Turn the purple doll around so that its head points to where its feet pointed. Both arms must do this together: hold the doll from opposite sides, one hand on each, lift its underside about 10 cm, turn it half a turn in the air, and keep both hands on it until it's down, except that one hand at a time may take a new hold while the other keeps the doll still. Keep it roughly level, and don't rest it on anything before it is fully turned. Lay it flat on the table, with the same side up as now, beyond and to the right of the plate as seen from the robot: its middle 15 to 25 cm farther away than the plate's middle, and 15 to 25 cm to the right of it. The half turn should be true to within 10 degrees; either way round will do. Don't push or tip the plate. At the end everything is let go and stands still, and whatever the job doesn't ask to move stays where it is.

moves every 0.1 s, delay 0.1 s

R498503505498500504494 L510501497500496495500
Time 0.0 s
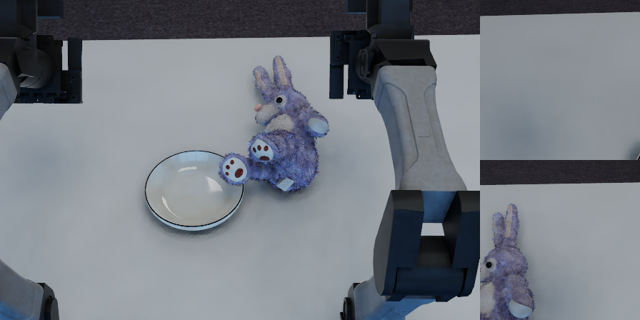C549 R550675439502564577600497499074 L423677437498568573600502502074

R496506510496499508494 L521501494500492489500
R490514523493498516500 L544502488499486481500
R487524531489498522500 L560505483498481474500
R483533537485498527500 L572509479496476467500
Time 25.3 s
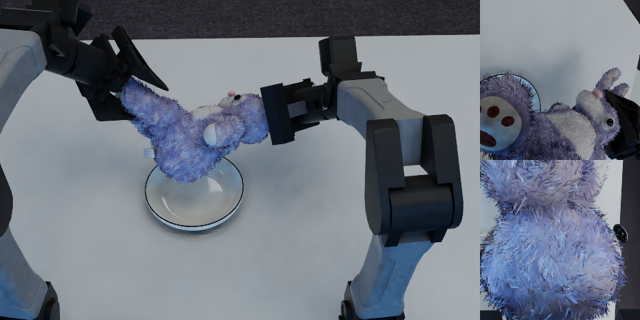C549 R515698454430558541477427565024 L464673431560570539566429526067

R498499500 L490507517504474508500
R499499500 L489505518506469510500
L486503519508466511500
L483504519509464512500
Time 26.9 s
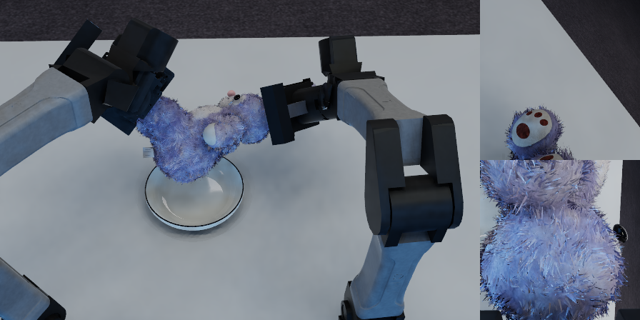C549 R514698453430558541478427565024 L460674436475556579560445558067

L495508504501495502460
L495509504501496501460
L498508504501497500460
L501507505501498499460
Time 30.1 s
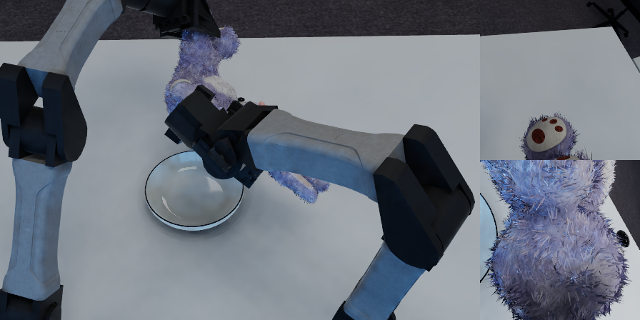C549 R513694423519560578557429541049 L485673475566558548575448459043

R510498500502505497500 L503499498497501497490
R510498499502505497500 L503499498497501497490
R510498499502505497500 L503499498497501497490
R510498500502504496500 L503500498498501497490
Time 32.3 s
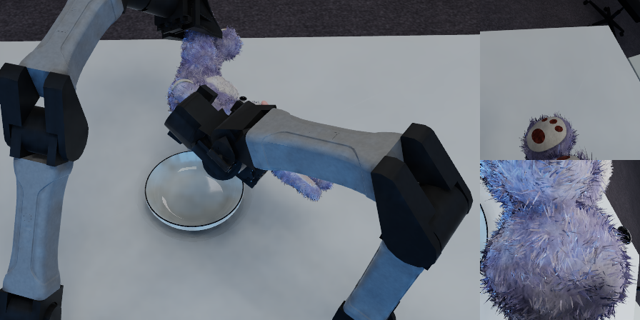C549 R515693422524558578556426538049 L486673474568557546574445460043

hold
hold
R497492490500499500526
R493484480500499500526
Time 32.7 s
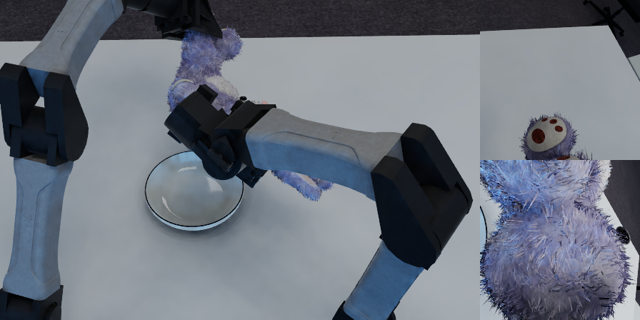C549 R516693422524558578556426538054 L486673474568557546574445460043

R487467475498501508515
R485455474496504516500
R492457485492507527500
R497468493487508534500
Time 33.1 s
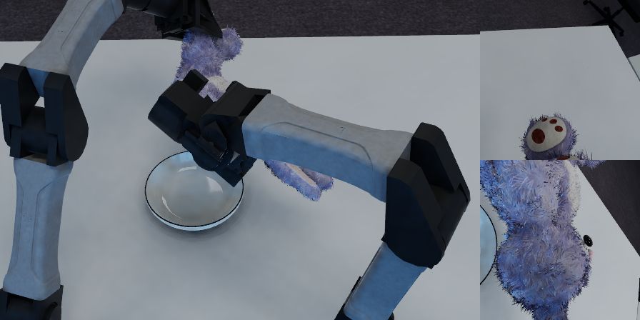C549 R509680417518559579564432537075 L486673474568557546574445460043

R504483501483508538500
R503486505482507541500
R497487509483504545500
R491486511483502547500
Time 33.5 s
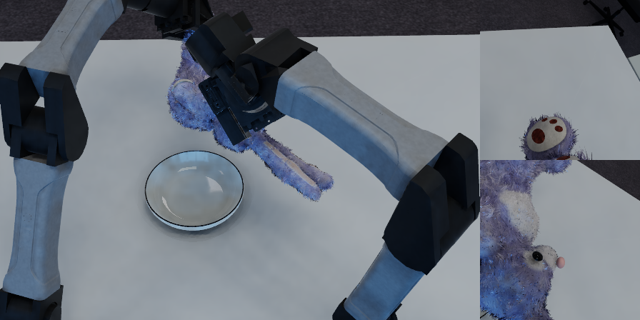C549 R512672421505572569588464531075 L486673474568557546574445460043

R488487516484500548500
R484486521485500549500
R481489527485499549500
R479492533485499550500
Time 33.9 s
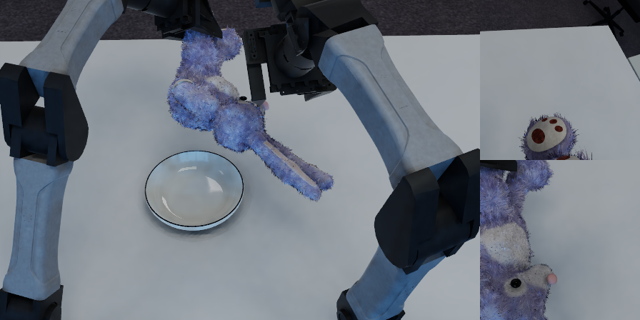C549 R516669428480578559597509521075 L486673474568557546574445460043

R479493539486499550500
R479491543487500551500
R478490551488501551500
R477491557488501550500
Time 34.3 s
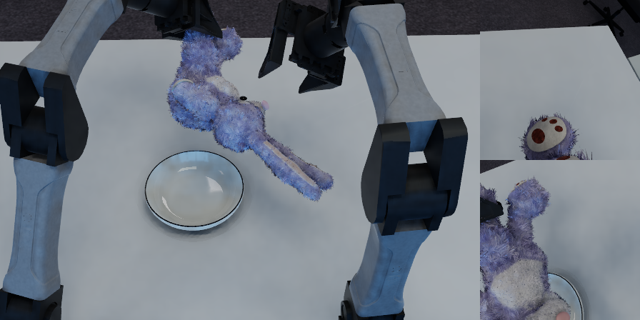C549 R515671442450572548584554506075 L486673474568557546574445460043

R474495566488501548500
R472499572489502546500
R469501568492501537500
R468501562496500529500
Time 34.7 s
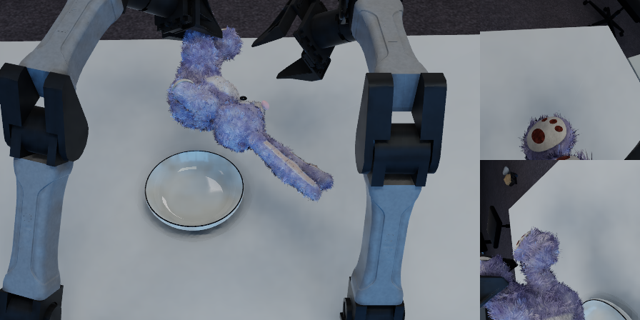C549 R509677463427554542554583487075 L486673474568557546574445460043

R469495548501499519500
R469492536505498512500
R475488519506497507500
R484488509505497505500
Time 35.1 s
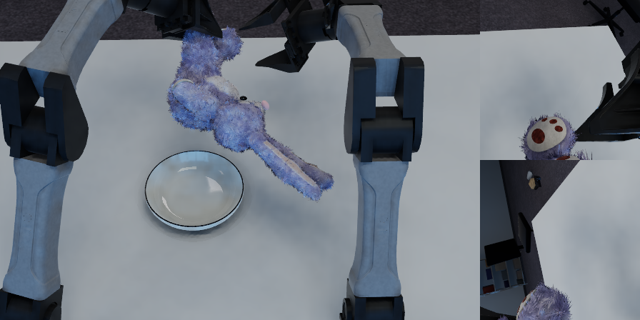C549 R501681478420543542539590481075 L486673474568557546574445460043

R493491503504498504500
R497495501503498503500
R498497501502498503500
R498498500502498502500
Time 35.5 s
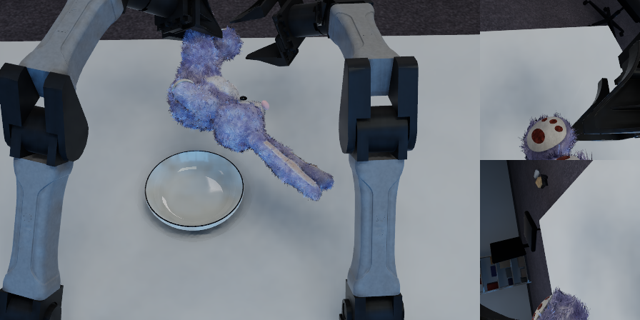C549 R498679480419541542537591483075 L486673474568557546574445460043

R498498500502498502500
R498499500502497502500
R498498500502497502500
R498498500502497502500
R498499499502497502500
R498500499502497502500
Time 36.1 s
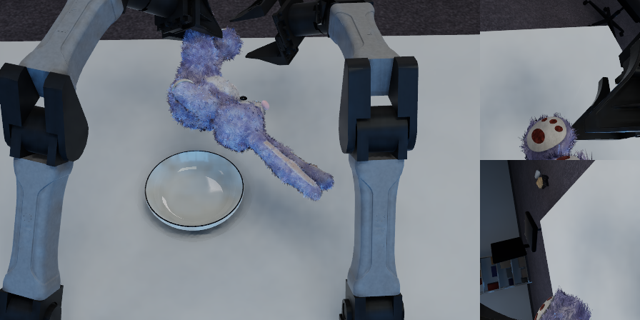C549 R498678480419540542537591484075 L486673474568557546574445460043

R499501499502498502500
R499501499502498502500
R499501499501498502500
R499501498501498502500
R499502498501497502500
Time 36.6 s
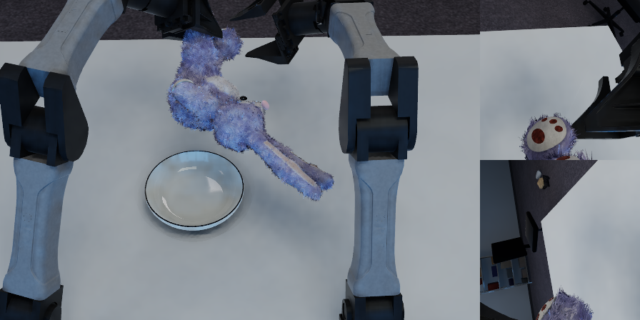C549 R498678480419540543537592485075 L486673474568557546574445460043

R498502498501497502500
R499502498501497502500
R499502498501498502500
R499502498501498502500
R499502498501498502500
R499502498501498502500
R499502498501498502500
R499502498
R499502497
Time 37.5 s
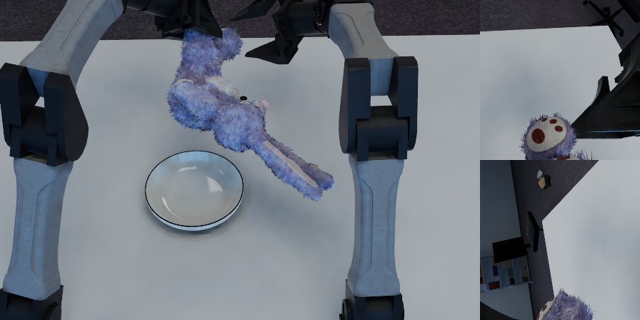C549 R498678480418539543536592485075 L486673474568557546574445460043

R499502497
R499502497
R499501497
R499501497
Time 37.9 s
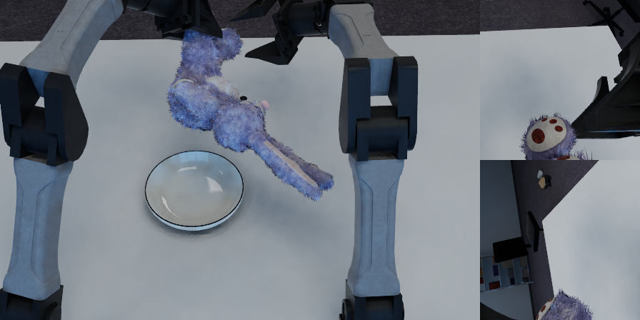C549 R498678480418539543536592485075 L486673474568557546574445460043

R493502501
R487504504500497502500
R482507507500497502500
R479509510500498502500
R475509508
R475506508
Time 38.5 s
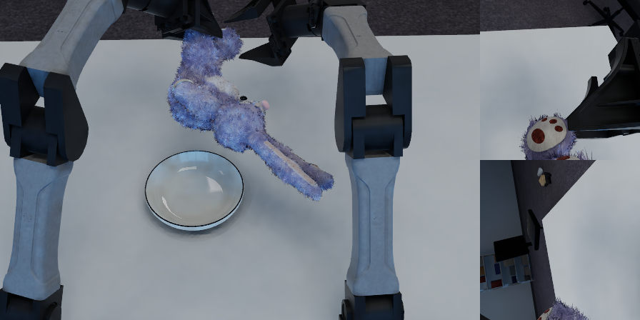C549 R494681482417539541535592484075 L486673474568557546574445460043

R477504505
R479504502502499500500
R486503502
R493504501
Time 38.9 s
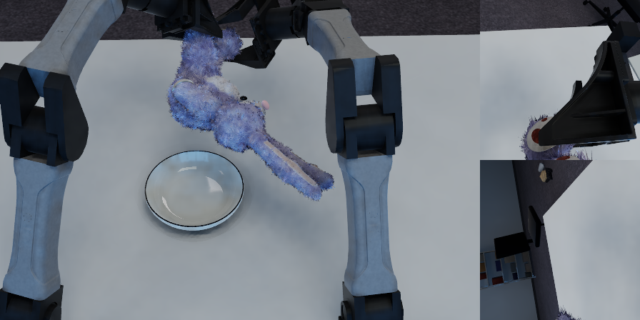C549 R487682482416538539535592484075 L486673474568557546574445460043

R498505503
R499505504
R499505503
R499504503
R499505503
R499505503
R499505503
R499505503
R499505503
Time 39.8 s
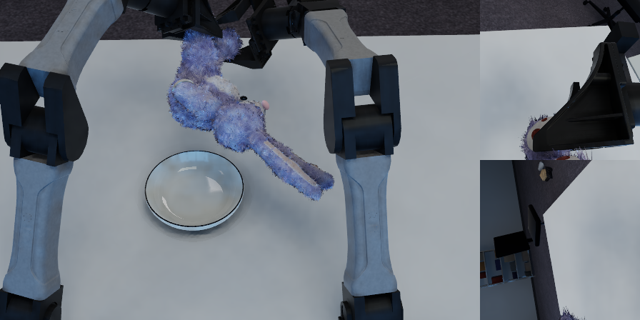C549 R486682482416538539535592485075 L486673474568557546574445460043

R499504503
R499503501
R500502501
R500500500
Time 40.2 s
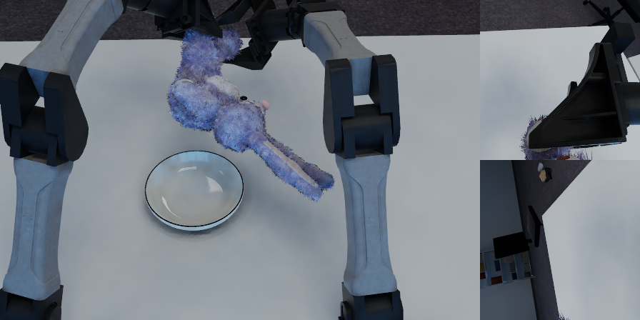C549 R486683482417538540535592484075 L486673474568557546574445460043

hold
R500500500501500501460
R499500500501500500460
R499500499500500501460
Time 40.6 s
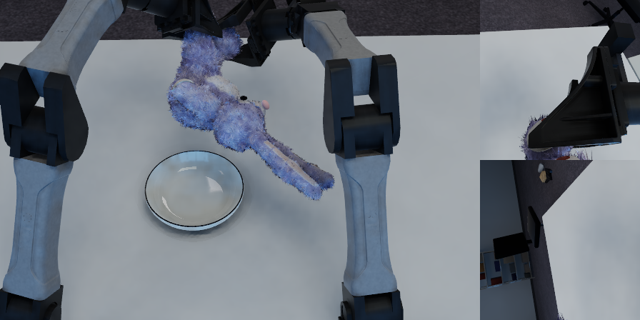C549 R486683483417538540535592485056 L486673474568557547574445460043

R500499498500499501460
R500500498500499500460
R500500498500499500460
R500499498500499500460
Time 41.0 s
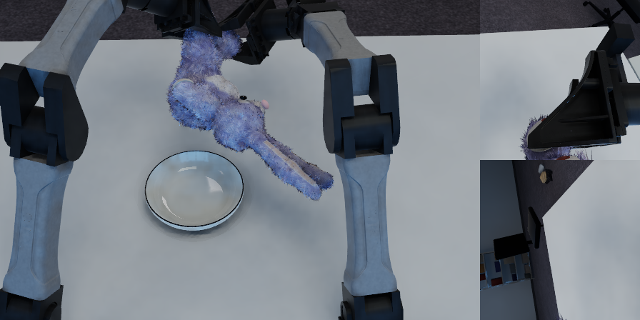C549 R486683483417538540535592485049 L486673474568557547574446460043

R500499498 L500501499499500500532
R500500498 L500500499499500500532
R500500498 L500501499499500500531
R499498497 L499501499500500500512
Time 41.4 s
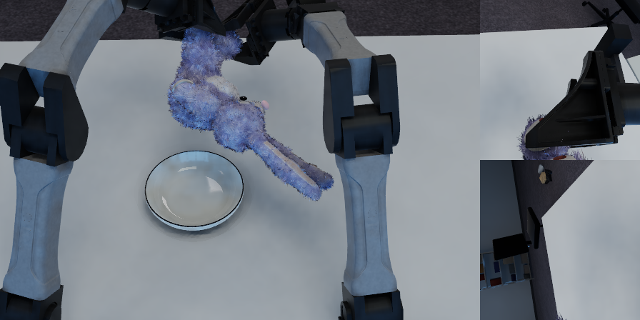C549 R486684483417538540536592485048 L486672474568556547573445460069

R499496497 L498504500
R499496497 L498504500
R499496496 L498504500
R499496496 L490498494
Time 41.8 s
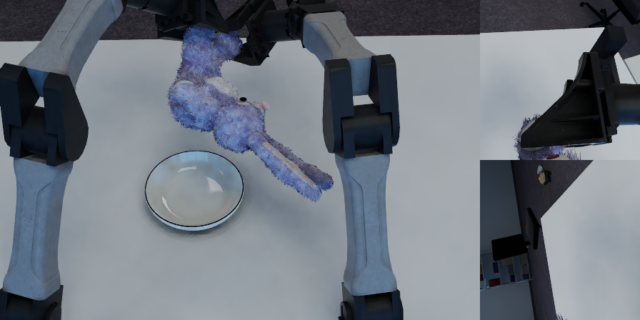C549 R486685483417539541536592485048 L487672474569556546572444460074

R499496496 L481491488
R499496496 L469479473499495503500
R499496496 L457464460498490504500
R499496496 L460457446496479506500
R499496496 L470457439494470507500
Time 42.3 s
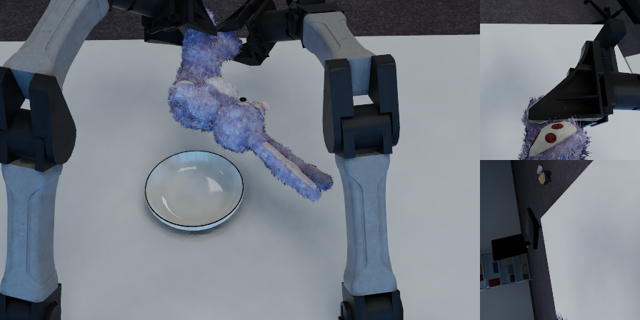C549 R486685483417539541536592485048 L480667467566558547574443465074

R499496496 L487472434490462506500
R499496497 L503488432487458505500
R499496497 L516510433484458502500
R499496497 L520523437483457499500
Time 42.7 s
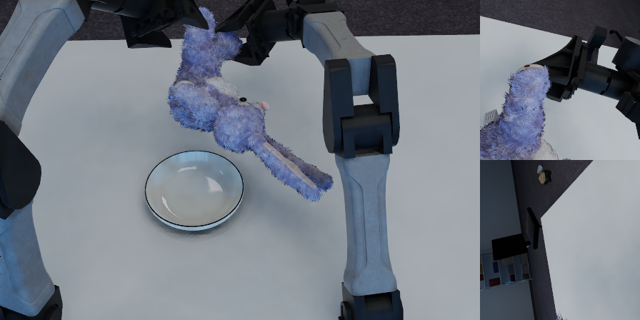C549 R486684483417539540536592485048 L480652445550561562582443490074

R499496497 L522534444485459496500
R499496497 L524537450488461494500
R500497497 L526540458492465492500
R499496497 L529539465496468490500
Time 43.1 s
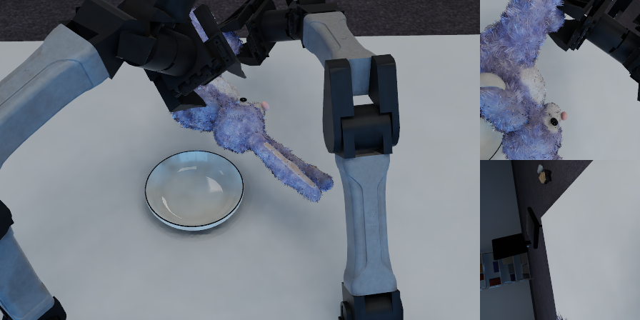C549 R486684483417539540536592485048 L495660421535569563578442521074

R499496497 L527537477500473490500
R500496497 L526534486503477491500
R500497497 L520527500505482492500
R499496497 L515524511505486495500
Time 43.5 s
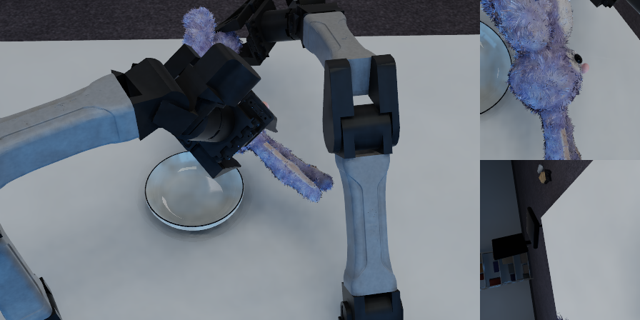C549 R486684483417539540536592485048 L506674407528571565569439538074

R500497497 L508517516505490498500
R500497497 L503513514504493500500
R500497497 L498508510504496501500
R500496497 L496506507503497502500
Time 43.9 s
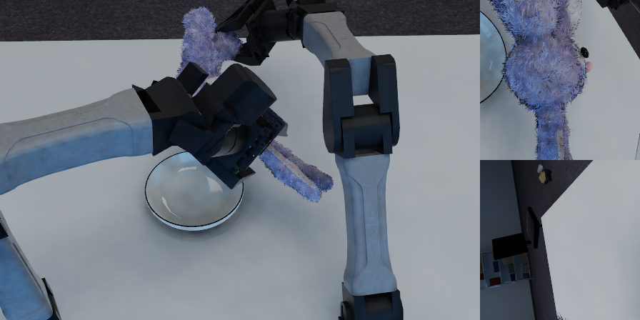C549 R486684483417539540536592485048 L510677409526568568563434542074

R499496497 L495508505503498503500
R500497498 L494508504502498504500
R500497498 L494509504502498504500
R500497498 L493509504502498504500
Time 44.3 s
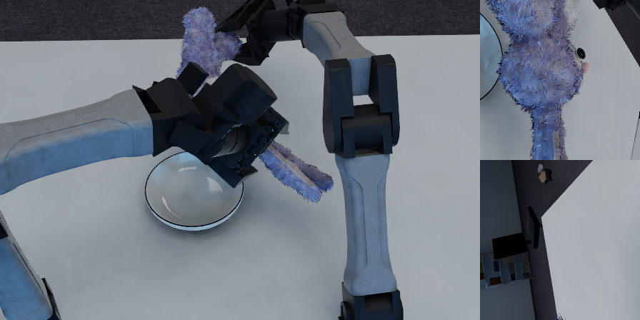C549 R486684483417538540536592485048 L511677409527567569562433542074

R500497498 L493509504502498504500
R500497498 L493508504502498504500
R500497498 L493509504502498504500
R500497498 L493508504502498504500
R500497498 L493508504502498504500
R500497498 L493509504502498504500
R500497499 L493509504502498504500
R500498499 L493508504502498504500
R500498499 L493508504502498505500
R500498499 L493508504502498505500
R500498499 L493508504502498504500
R500497499 L493508504502498504500
R500498499 L493508504502498504500
R500498499 L493509504502498504500
R500497499 L493509503502498504500
R500497499 L494507503502499504500
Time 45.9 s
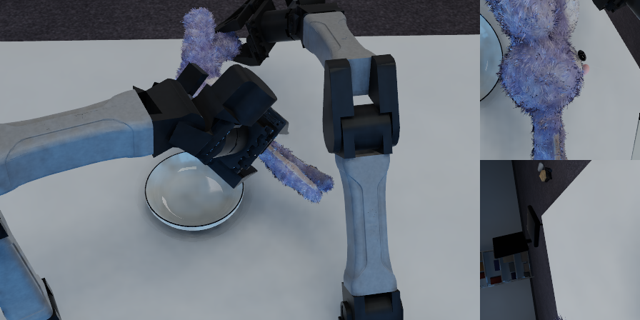C549 R486684483417538540535592485048 L511678410526567569562433542074

R500497499 L495505503502499503500
R500497499 L496504503501499503500
R500497499 L496504502501499503500
R500497500 L498508508504499502500
R500497500 L500512513506498500500
R500497500 L501518517508498500500
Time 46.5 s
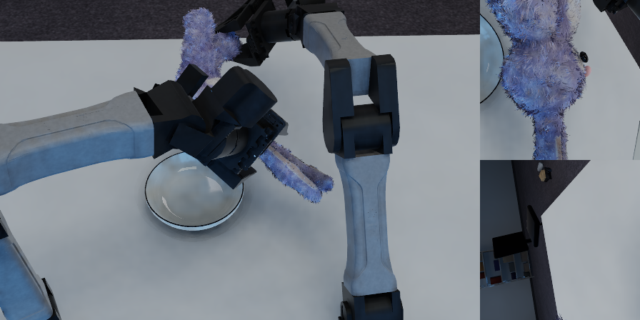C549 R486684483417539539535592485048 L511679410526566570561433541074

R500497500 L501520519508498500500
R500497500 L501518521507499500500
R500497500 L503515523506499501500
R500497500 L503517523504499502500
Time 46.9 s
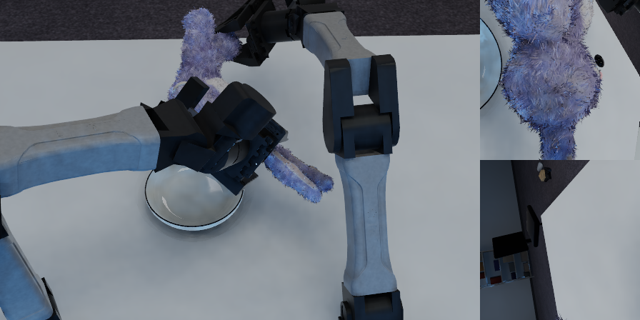C549 R486684483417539539535592485048 L511685414525563573560430539074

R500497500 L502520521502499504500
R500497500 L500518514501500504500
R500497500 L498514508501501504500
R500497500 L498509503501501504460
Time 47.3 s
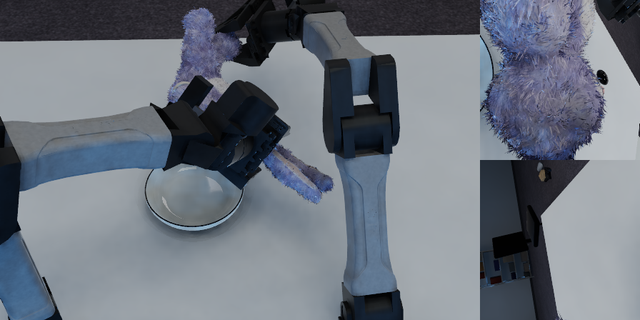C549 R486684483417539539535592485048 L512688420524562575559429539074

R500497500 L498508502500501503460
R500497500 L497508502500501504460
R500497500 L497509501500501504473
L497507503501500503486
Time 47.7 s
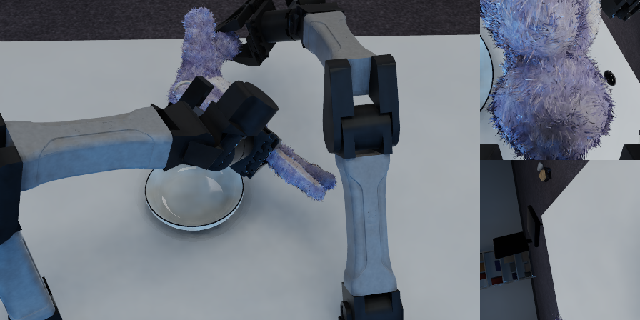C549 R486684482416538539535592484048 L513688420524562575559430539026

L497507503501500503488
L497507503501500503489
L497507503501500503489
L497507503501500503489
R510499507502503500490 L500507507501503503490
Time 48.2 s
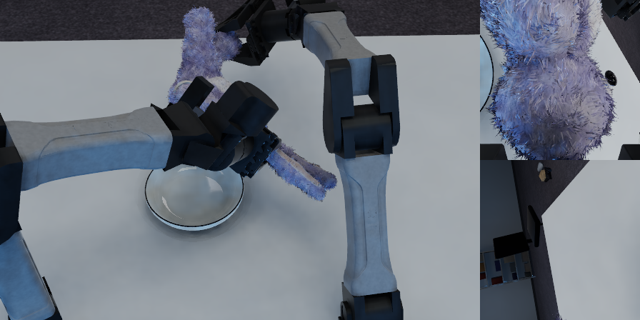C549 R486684482417538539535592484048 L513688420525562575559430539024

R519499514502506500490 L503506512501506503490
R535499525501511500490 L509506519501511503490
R548500534501515500490 L514505526501516502490
R558500540500519500490 L516504532501519502490
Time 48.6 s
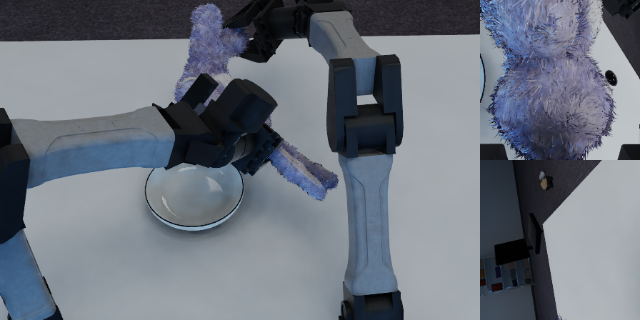C549 R491683486419538545535593485048 L515690422529561573562429534024

R562500543499520500490 L517503535501520502490
R562503543498520501490 L516503538501520502490
R561510542496520502490 L514505538500520502490
R561517540494521503490 L513507539499521502490
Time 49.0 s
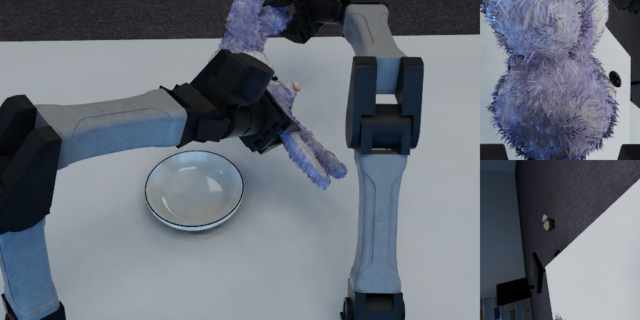C549 R512679499432536564533593484048 L522689432545560567567428519023

R562519538493521504490 L513508539499521502490
R562522537494521504490 L513511541500521502490
R562523535495521504490 L512514542500521502490
R548542528494517505490 L507532535499517502490
